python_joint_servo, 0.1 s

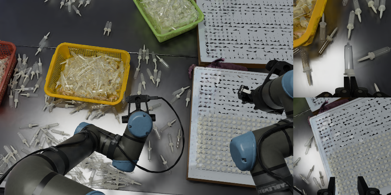R joints -68 -64 -109 -80 88 43, 404 -291 375, 29 6 -95, -35 -92 -16, 36. L joints -109 -100 -133 -13 103 -25, 453 65 74, 46 7 -89, 15 -99 -1, 5. Camera -24 -5 1273, 43 3 -90, 8 -100 0
right.servo_j([-1.185, -1.124, -1.900, -1.402, 1.537, 0.756])
right.gripper.move(0.036)
left.servo_j([-1.903, -1.750, -2.327, -0.228, 1.791, -0.436])
left.gripper.move(0.005)

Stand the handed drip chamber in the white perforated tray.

right.servo_j([-1.173, -1.236, -1.882, -1.372, 1.634, 1.019])
left.servo_j([-1.801, -1.650, -2.359, -0.238, 1.591, -0.009])
left.gripper.move(0.000)
